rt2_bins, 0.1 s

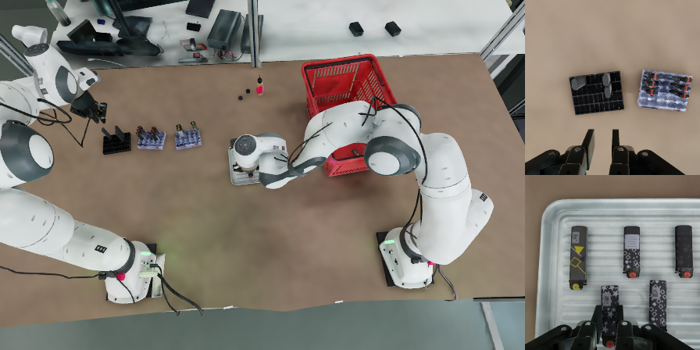R 356 58 31, 22 0 -98, 12 -99 3, 19. L 522 644 213, 0 0 -100, 2 -100 0, 22. Camera -175 15 1166, 41 -1 -91, -5 -100 -1

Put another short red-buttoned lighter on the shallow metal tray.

0 128 128 128 128 128 128 255 128 128 128 128 128 128 192
